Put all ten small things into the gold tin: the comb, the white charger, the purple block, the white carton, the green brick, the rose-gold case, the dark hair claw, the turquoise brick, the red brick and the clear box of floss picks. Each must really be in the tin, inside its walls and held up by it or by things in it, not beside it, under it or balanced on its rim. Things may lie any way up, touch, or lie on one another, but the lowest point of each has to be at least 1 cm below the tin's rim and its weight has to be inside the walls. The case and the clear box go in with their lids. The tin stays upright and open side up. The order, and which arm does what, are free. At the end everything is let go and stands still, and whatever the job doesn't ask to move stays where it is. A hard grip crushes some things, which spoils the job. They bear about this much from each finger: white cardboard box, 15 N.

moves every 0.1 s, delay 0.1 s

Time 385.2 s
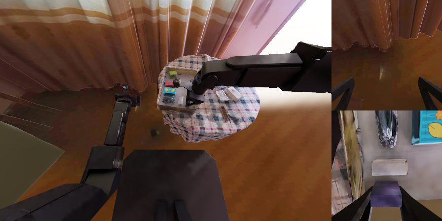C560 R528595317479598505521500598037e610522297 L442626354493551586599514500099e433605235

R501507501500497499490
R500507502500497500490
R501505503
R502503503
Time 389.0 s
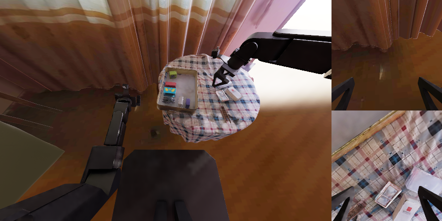C560 R569584344486598512567501574098e626513282 L442626354493551586599514500099e433605235

R537490526502514501500
R529490520502511501500
R526497517502511501500
R526505519502512501500
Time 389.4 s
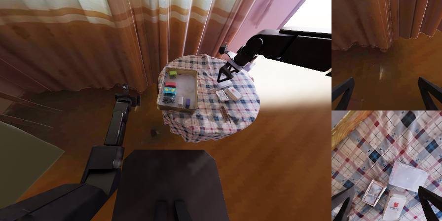C560 R579584351487598515577500564098e627514282 L442626354493551586599514500099e433605235

R532511521501514500500
R522522513500513500500
R509526505500510501500
R499524500499506501500
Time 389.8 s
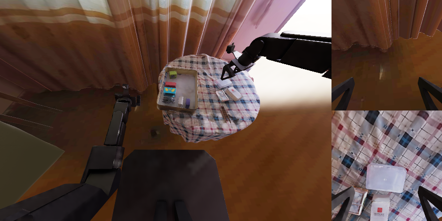C560 R589590357490598519586499550098e627516282 L442626354493551586599514500099e433605235

R496518500499504501500e497515503
R497509501e499511501
R497508501500503501500
R497505503501504501500
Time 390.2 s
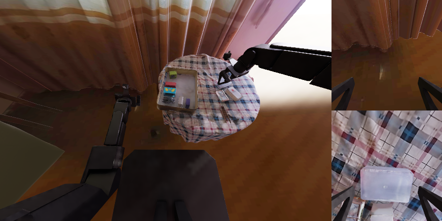C560 R590597356492598518590499544098e626521283 L442626354493551586599514500099e433605235

R495506502
R495507501500501501500
R496506502500502501500
R497506502500502501500
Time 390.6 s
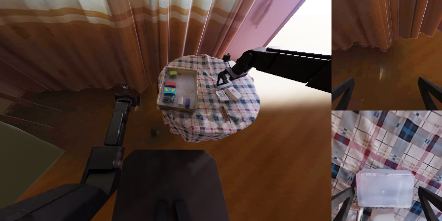C560 R589600357492598519591500541098e626522283 L442626354493551586599514500099e433605235

R497506501500502501500
R497503501
R495500501
R495499501
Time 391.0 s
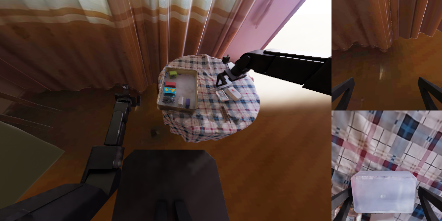C560 R590602357492598519592499539098e625523284 L442626354493551586599514500099e433605235

R495499501
R496499501
R496498501
R497499501
R498499501
hold
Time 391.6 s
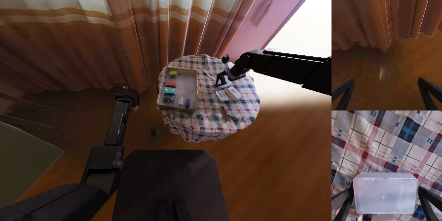C560 R589602357492598519592500539098e625523284 L442626354493551586599514500099e433605235

hold
hold
hold
R500499500500501500468
R500500500500500500468
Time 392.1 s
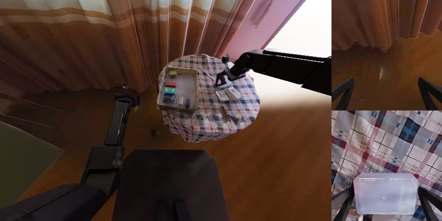C560 R589602357492598519592500539092e625523284 L442626354493551586599514500099e433605235

R499500499500499500481
R500500499500500500488
R500500499500500500488
R499500499500500500488
R500490499
R500481499
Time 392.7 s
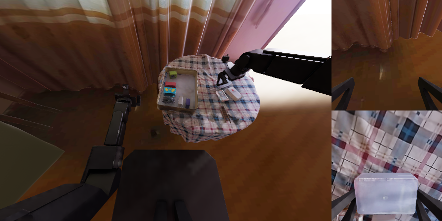C560 R589602357492598519592500539079e625523284 L442626354493551586599514500099e433605235

R498461501501502500490
R495442504502503500490
R478439509505507501490
R463450509505511501490
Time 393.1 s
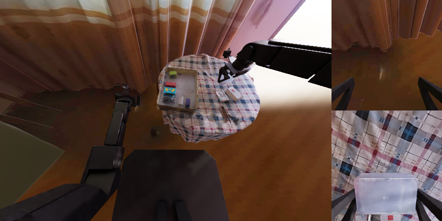C560 R586588358495598519595499530079e624519285 L442626354493551586599514500099e433605236

R452474502501506501490
R445484503502502501490
R453488504502504501490
R471488503
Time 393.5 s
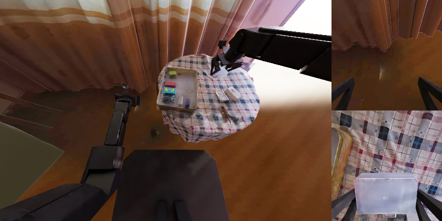C560 R569584358497598519598499519079e618518291 L442626354493551586599514500099e433605235

R471489504502502501490
R469490504502506500490
R457490504501505501490
R465490502
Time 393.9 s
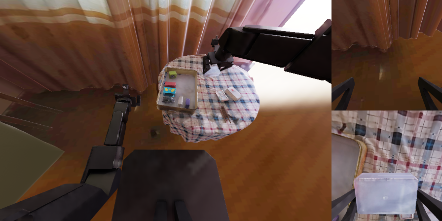C560 R560583359499598520599499511079e612518296 L442626354493551586599514500099e433605235

R469491503501502501490
R471492504502507500490
R459492505501506501490
R468493504
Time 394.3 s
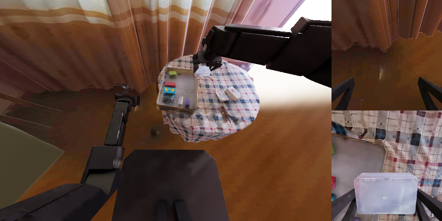C560 R545582359500598520600499504079e601520303 L442626354493551586599514500099e433605235

R475499505501504500490
R477505506501509500490
R465510505501508500490
R473509501500503501490
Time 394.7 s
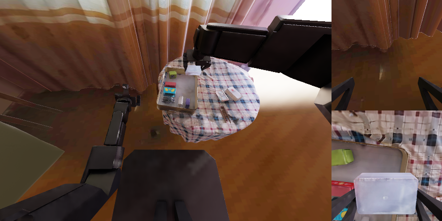C560 R534584361502598522600499495079e592522308 L442626354493551586599514500099e433605235

R490515501500503500490
R505518505501507500490
R504523502499507500490
R499520500499504500490
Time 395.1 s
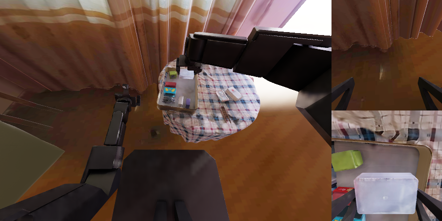C560 R531590361502598521600500490079e586527310 L442626354493551586599514500099e433605235

R497509502
R500505503501502500490
R502505504501503500490
R500508501
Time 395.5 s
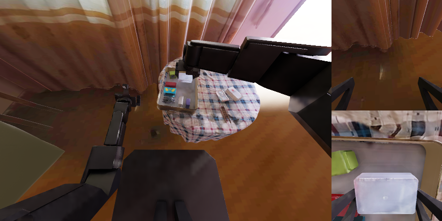C560 R531596361503598521599500487079e584531309 L442626354493551586599514500099e433605235

R499507501500502500490
R500506502
R500505503501503500490
R501505502
